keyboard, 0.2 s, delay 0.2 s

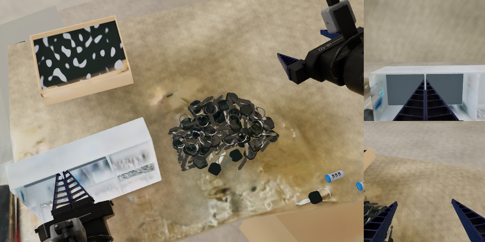R 234 729 460, -43 58 69, 86 1 52, 103. L -201 708 203, -36 -13 92, 93 0 36, 2. Camera 854, 0 93 38, 100 0 0

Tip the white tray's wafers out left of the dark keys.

L> d4 s7 i3 j1 x2
